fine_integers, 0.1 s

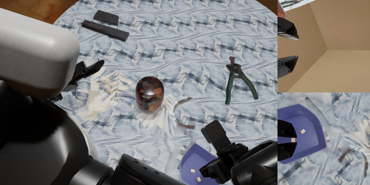R 281 -349 59, 15 25 -96, 86 -51 0, 10. L 392 96 223, 63 -64 43, -54 4 84, 39. Camera -34 -266 967, 44 23 -87, 45 -89 0
28073,-34898,5879,-25824,-14648,-3818,1014,39153,9608,22322,11553,2434,10188,3949

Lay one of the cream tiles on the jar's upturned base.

28272,-34595,11336,-25726,-14728,-3926,272,39141,9585,22334,11562,2437,10180,4028
